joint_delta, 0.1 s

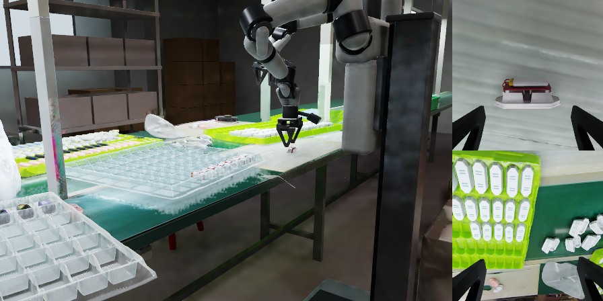R joints -91 50 -80 -106 -24 -34 -60, 417 -81 245, 25 4 -97, 5 100 5, 78. L joints -71 36 -101 -120 -33 8 -61, 250 10 37, 0 -1 -100, -22 98 0, 75. Camera -451 1287 304, 60 -77 -20, -79 -61 -1

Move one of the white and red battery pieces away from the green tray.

R548415505552581622463499 L521484491522484508510501
